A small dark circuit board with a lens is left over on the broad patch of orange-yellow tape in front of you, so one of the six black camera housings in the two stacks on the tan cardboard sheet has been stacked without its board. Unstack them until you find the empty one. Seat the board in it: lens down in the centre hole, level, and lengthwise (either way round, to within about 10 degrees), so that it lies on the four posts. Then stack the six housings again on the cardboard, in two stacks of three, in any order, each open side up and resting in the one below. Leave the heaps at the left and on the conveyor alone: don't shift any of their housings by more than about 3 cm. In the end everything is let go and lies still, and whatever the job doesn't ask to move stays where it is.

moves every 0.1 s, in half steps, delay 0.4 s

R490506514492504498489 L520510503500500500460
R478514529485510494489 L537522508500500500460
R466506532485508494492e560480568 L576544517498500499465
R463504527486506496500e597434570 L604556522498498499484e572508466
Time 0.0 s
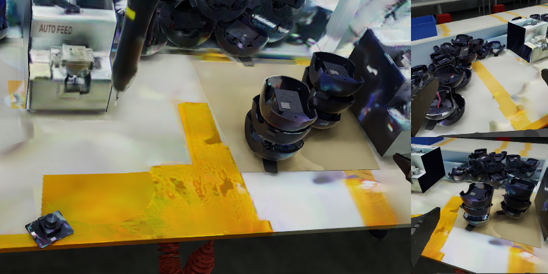C546 R604632386452531582586499550101e653636239 L415628342516527595599499484101e463647212

R468518526481506493500 L622560523500500500495e578502457
R465524530479508492500 L627564522
R465518536480508490500e573418628 L625564522498502499500
R465520536480508490500e552424637 L624562524496500499500
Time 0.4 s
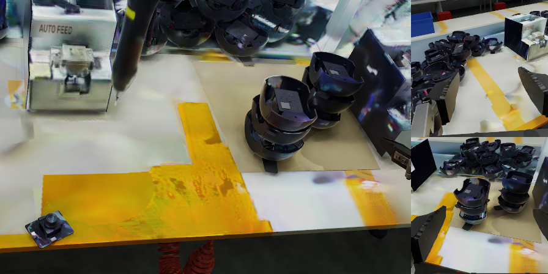C546 R601634392459540582590502544091e660634249 L424634344514528595599499486060e471649211

R471516538482510491500 L624560524e548478459
R472514536481510493500 L628558525e531472455
R473510536485508494500e508434616 L629568521497502497500
R477508537488508492500e491462599 L627566522
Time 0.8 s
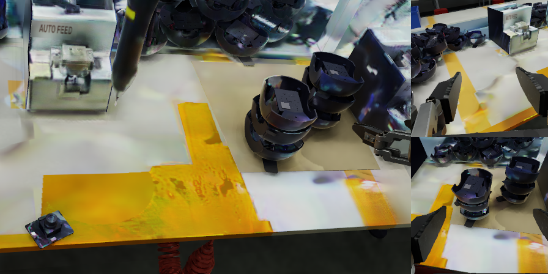C546 R595638399467554577593504537091e676618271 L447647349513530595599500487057e487649204

R484512535486508492500 L627560522e517486482
R472510534485508496500 L623562521499500498500e498488485
R469510539483510495500e458498599 L598554512
R469510543481510493500e452484605 L572536509
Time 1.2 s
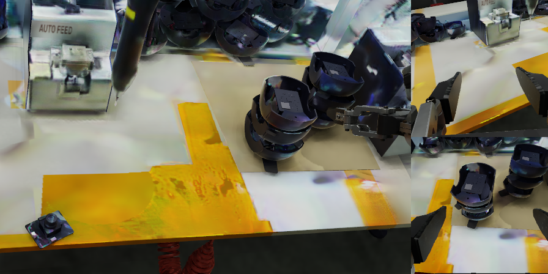C546 R589641405476566571596503529091e679608296 L471660354511531594599501488057e496646198

R466514557478514490500 L531518507e466498497
R458520563472518488500 L512506503e441494494
R457516559474516491500e410482608 L506500500
R471512552479514492500 L504500499
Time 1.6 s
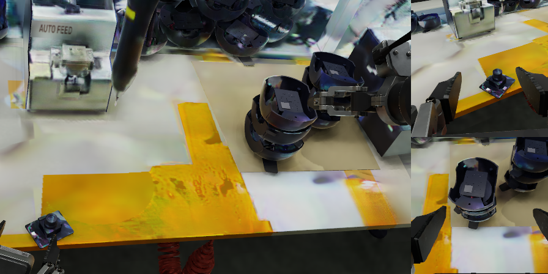C546 R584645412485577562598502521091e668610318 L492672358511531594599500488057e497645196

R489508532489508495500 L502498501e469496498
R497504512e492486514 Le471496498
R503502503e504488501
hold
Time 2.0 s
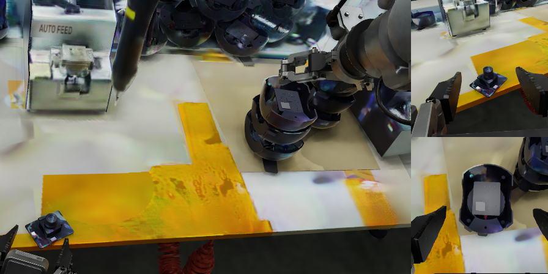C546 R576648421495587549599499511091e654609336 L494672358511532594599500488057e492644196

hold
hold
hold
hold
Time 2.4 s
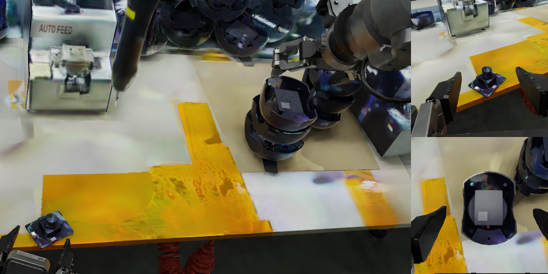C546 R575649424498589546600498509091e650607340 L494672358512532594599500488057e490644196

hold
hold
hold
R502510499 L501510511500498500479
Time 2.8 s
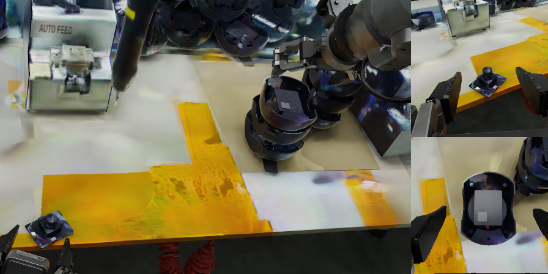C546 R575649424498589546600498509091e650607340 L494672359511531594599500488057e489644196

R503520497 L503520519500498500479
R504548493 L508536538498500499486e473524538
R503566490e522486489 L509546552e464532554
R504568486496500501500e523476492 L510540553
R510552492 L508530548
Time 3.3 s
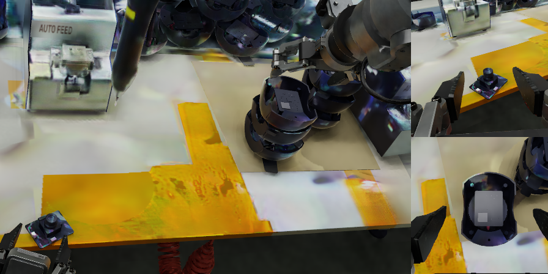C546 R575650424497589546600498509091e651607340 L494673360511531594599500489046e489645198

R505528497500500500472 L503516528500500500471
R504516495500500500472 L501508511500500500471e472502513
R502502499500500500481e507474506 L499506502498500499480e472496505
R501502498500500500488e507474506 L502504501499500502494
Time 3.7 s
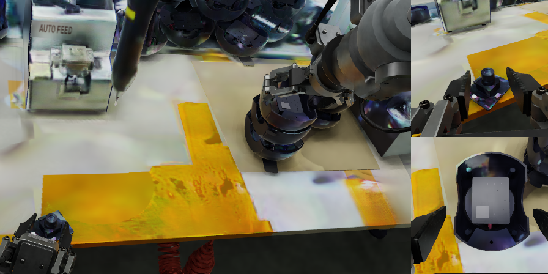C546 R575661423497589546600499509091e654606338 L496680369511531594599500488038e485650206

R502502499501500498488 L502504499500500500494
R502502499501500498488 L502504499498500499494
L499504498
L498504499
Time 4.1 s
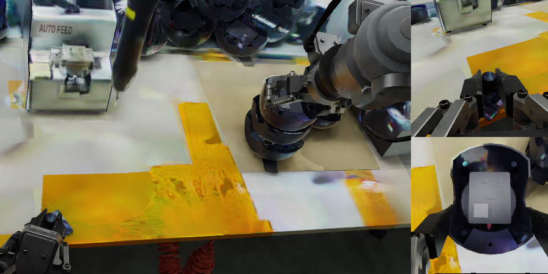C546 R576664423496589546600500509076e655604338 L496681372511531594599500489015e482652209

L498504499
hold
hold
hold
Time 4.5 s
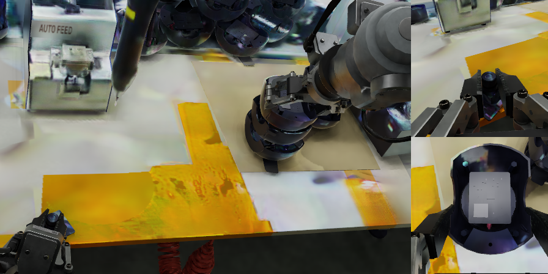C546 R576664423497589546600499509076e655603338 L496681372511531594599499489015e482652209

hold
R500486500 L500486500501500502490
R500470500 L500468500503502505490
R467458485 L509448507516510533490
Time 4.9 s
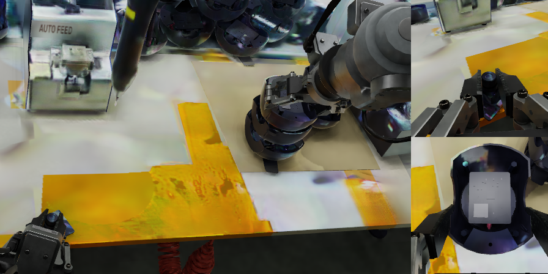C546 R576664423497589546600499509076e655603338 L496681372511531594599499489015e482652209

R434452469506500502490e480470528 L513434514531516562490
R399470452509496505490e465476536 L524444517536520572490
R400488448510496501490 L526458518537520577490
R418500453506496502490 L526470518535518578490
R442498470 L524472517534516580490
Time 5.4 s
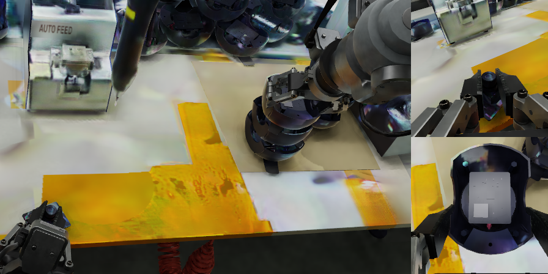C546 R573660420498589545600498508076e653602340 L495675373509527596597519486015e478651210

R477496492e489472516 L524474517534512580490
R490494499e501458513 L524476517534508582490
R502486509 L524480517532506581490
R498490506 L524478519532506581490
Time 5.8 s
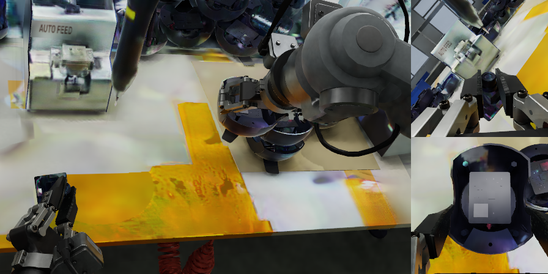C546 R556659410496587549600499509076e646600346 L499667376511507599567573488015e466649214

R496492505 L522480518534502582490
R496492505e502464507 L520484518534500582490
R497492503e502456509 L522488518532498581490
R505494505 L519486520532498581490
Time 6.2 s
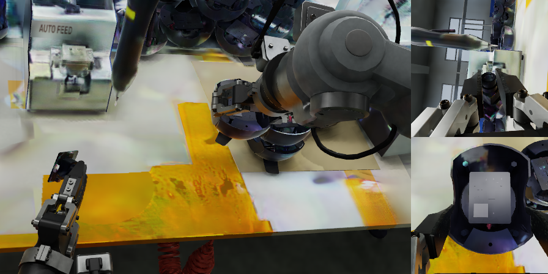C546 R554659409496587549600499509076e645596348 L502662379516491598510599508015e459649222

L521488520534498582490
L519492520536496580490e495506534
Re500458506 L519496520535496578490e505510528
Re500454508 L515496523535494578490
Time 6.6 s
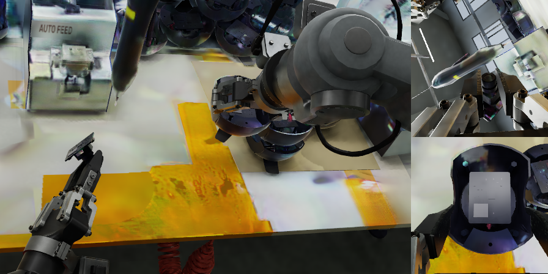C546 R554658409496587550600499509076e645592349 L506659383525479595450581531015e453648230

R505496504 L505492520528494557490
L506494514519496538490
L507498506507498519490e510506503
Re499476504 L501494504e511506497
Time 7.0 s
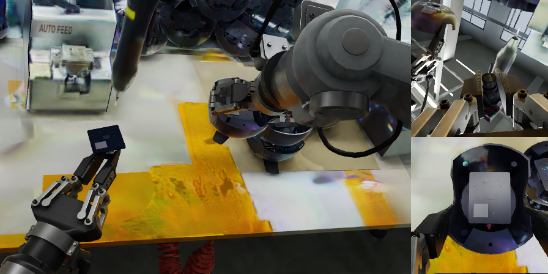C546 R553658409495587549600500509076e645589349 L511658386538474589414527544015e451649237

Re499478504
hold
hold
L504498501
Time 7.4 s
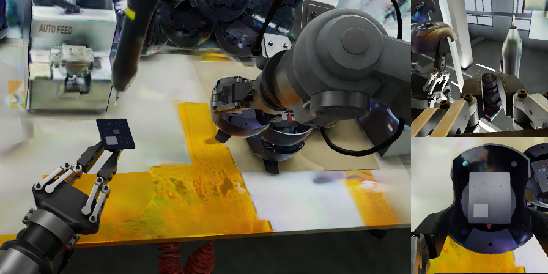C546 R554658409496587549600500509076e645587350 L512657388542474587410500544015e451649240

hold
hold
hold
hold
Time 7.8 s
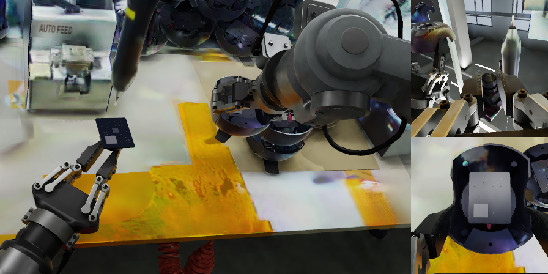C546 R554658409496587550600500509076e645585350 L511657388542474587410501544015e451649239

hold
R489524503
R478548506
R470590504501500498490
R465616507
R482602499
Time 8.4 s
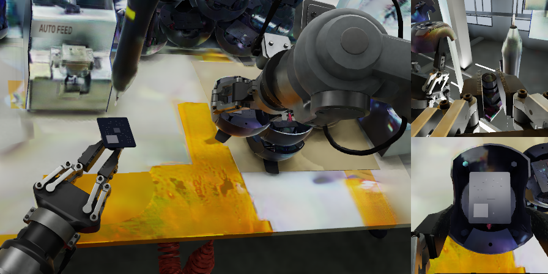C546 R553658409496587550600500509076e644585350 L512657388542474587410501544015e451649239

R502570501
R507532506500502500514
R502514499500502500513
R501502502500500500511
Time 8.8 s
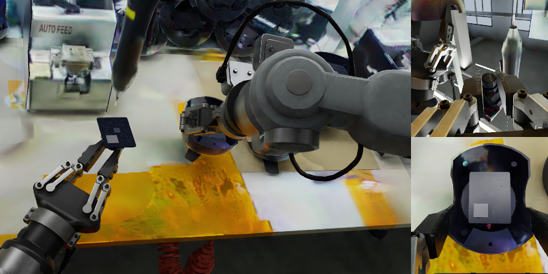C546 R546675410495586551600500510076e637592353 L512657388542474587410501544015e451649239

hold
hold
hold
hold
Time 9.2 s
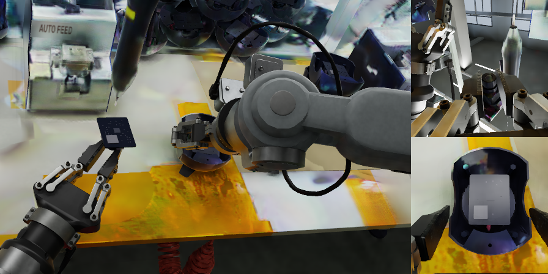C546 R546681411496586551600500509086e636595353 L512657388542474587410501544015e451649239

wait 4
R500482500
R500462500
R514426516502502501500
R531404529500502500500
R565412557498504499500
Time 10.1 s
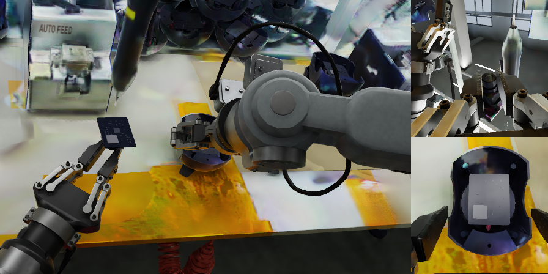C546 R547681411496587550600499509088e637593353 L512657388542474587410501544015e451649239

R589432576496504501500
R609452586496508499500
R609456588496508499500
R605464585494506498500
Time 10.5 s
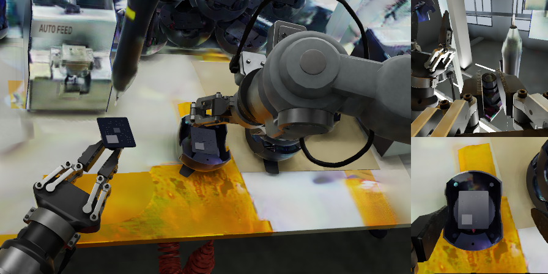C546 R552668414497587548600499508088e641588352 L512657388542474587410501544015e451649239

R612468591494508498500
R612474589494510498500
R615478588494510498500
R589484568496508499500
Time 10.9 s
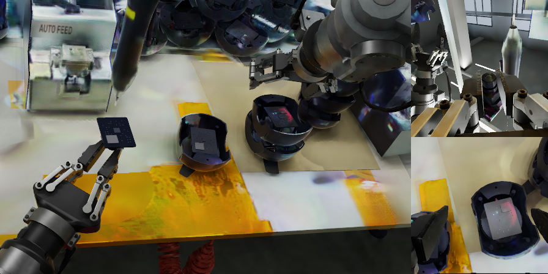C546 R573659430499590544600498506088e650582347 L512657388542474587410501544015e451649239

R567490550499506498500
R532492525
R520492512
hold
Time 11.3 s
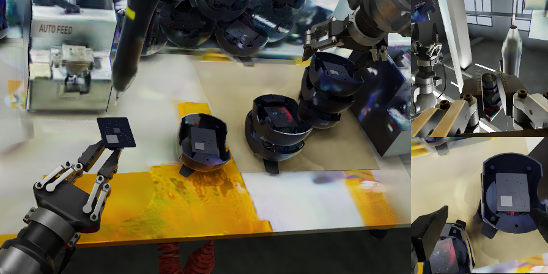C546 R594655446501592540600498502088e652578346 L512657388542474587410501544015e451649239

hold
hold
hold
hold
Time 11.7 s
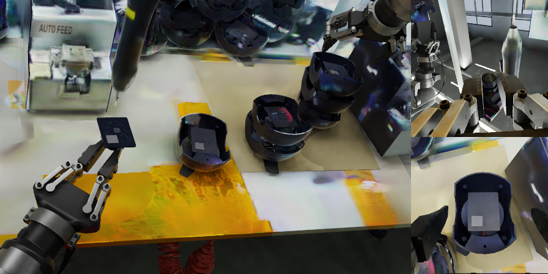C546 R600654451503592539600497500088e650570347 L512657388542474587410501544015e451649239

hold
R496514493502498507500
R494530486503496511500
R502552478500498506500
R498562479e505506497
R496542484498500499475e497494503
R502516492499500498475
R499498502502500501483
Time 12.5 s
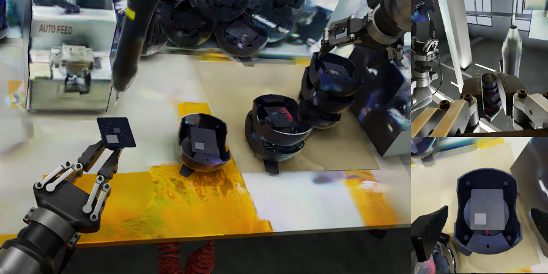C546 R600657450498591541600501501088e653571345 L512657388542474587410501544015e451649239

R500500500500500500488
R502500501500500500488
R502500501500500500488
hold
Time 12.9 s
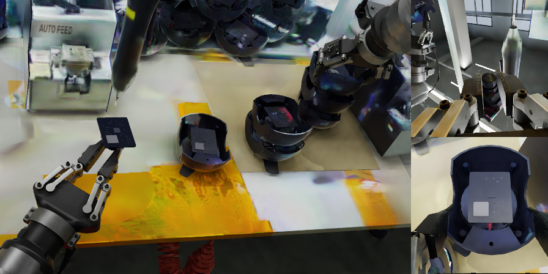C546 R599664447498591540600502501076e653571345 L512657388542474587410501544015e451649239

R502482501
R502464501
R469458471507498498490
R434462438512496495490
R401486408512492493490
R396498401515492492490
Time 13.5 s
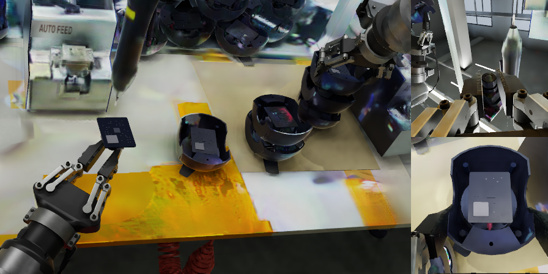C546 R600662447498592540600501501076e653571344 L512657388542474587410501544015e451649239

R419508418510492494490
R440510438505492497490
R476504473
R487504486
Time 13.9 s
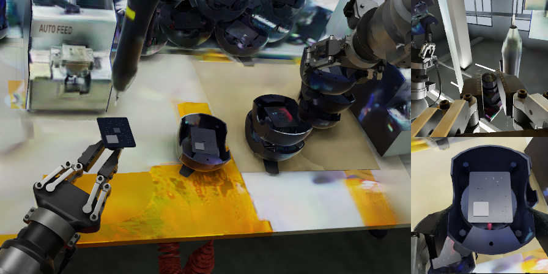C546 R586656433504587550600495501076e655569343 L512657388542474587410501544015e451649239

hold
hold
hold
hold
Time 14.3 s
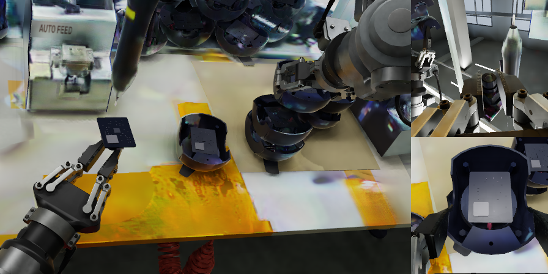C546 R579657426503585552600494504076e654569344 L512657388542474587410501544015e451649239

R488508491
R474516480
R479532480
R494544486
R504532493500500500514
R501512496500500500513
R498500499500500500511
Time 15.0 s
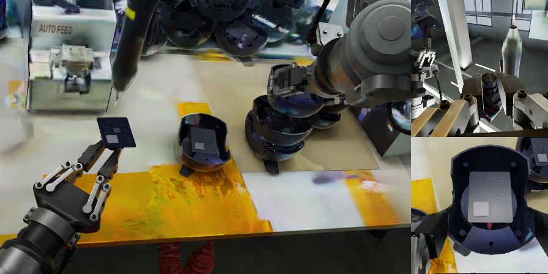C546 R576660424503585552600494504076e653570345 L512657388542474587410501544015e451649239

hold
hold
hold
hold
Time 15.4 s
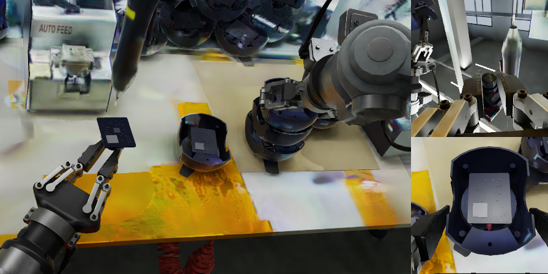C546 R576664423503585552600494504086e652572345 L512657388542474587410501544015e451649239

R497484503
R496466505
R498432516
R500412521499500502500
R529438545493502504500
R557474565484502506500e513506491
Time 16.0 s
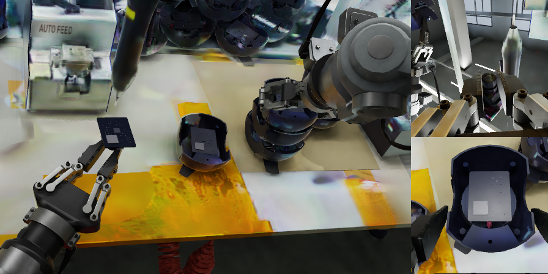C546 R576663422503586552600494504088e652571345 L512657388542474587410501544015e451649239

R583512575480506505500e507518498
R585530577479506507500
R576534564480506505500
R564528553484506504500
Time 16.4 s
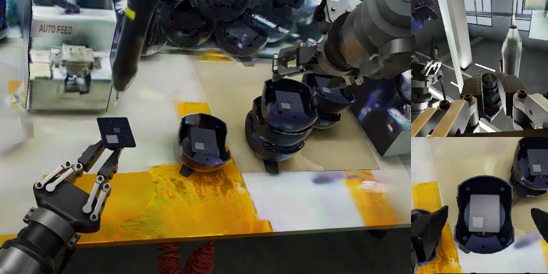C546 R578652427501588547600495506088e653567344 L512657388542474587410501544015e451649239

R544522537491504504500
R547512532495504496500
R537510525494502498500
R537508523495502496500
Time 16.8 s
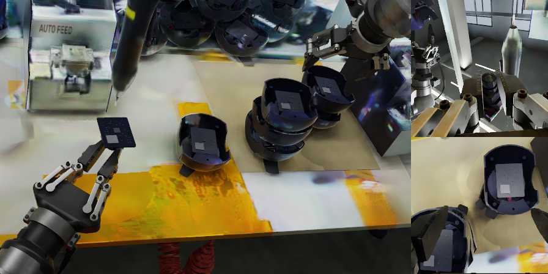C546 R592657440497594533600501505088e651568345 L512657388542474587410501544015e451649239

R536500518499504496500
R524496511
R508498502
hold
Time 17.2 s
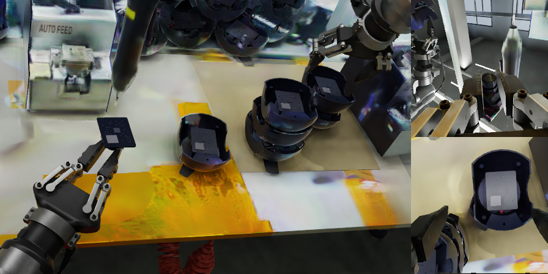C546 R597661445495596527600504504088e642555349 L512657388542474587410501544015e451649239

hold
hold
hold
R501518498
